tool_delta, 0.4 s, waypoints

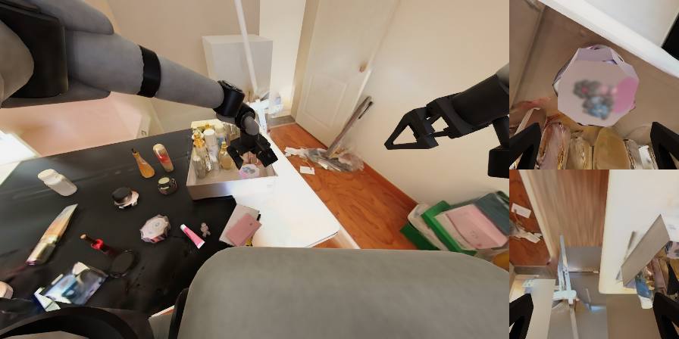R 315 195 282, -18 89 42, -92 0 -40, 89. L -18 385 419, -5 100 6, -79 0 -61, 82. Base. Camera 508, 0 71 70, 100 -1 0

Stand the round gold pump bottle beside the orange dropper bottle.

R500500500500500500500 L474516464498468499481 B500500500
